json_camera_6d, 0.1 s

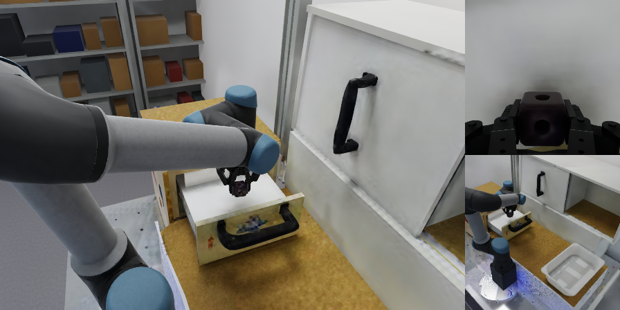R 21 95 889, 0 82 57, 98 -11 16, 32. Camera 768, 0 -82 -57
{"arm": {"position": [0.021, 0.095, 0.889], "rotation": [-0.189, -0.561, 0.806, 0.982, -0.107, 0.156], "gripper": 0.032}}

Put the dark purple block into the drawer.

{"arm": {"position": [0.018, 0.102, 0.889], "rotation": [-0.188, -0.559, 0.807, 0.982, -0.103, 0.157], "gripper": 0.000}}
